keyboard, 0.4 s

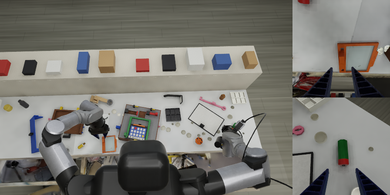R 574 1286 362, 48 71 52, 74 0 -68, 49. L -277 1282 312, 3 97 -26, 99 0 11, 37. Camera 1341, 1 91 42, 100 -1 0

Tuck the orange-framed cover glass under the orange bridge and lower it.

R> x1 L> f8 s2 x1
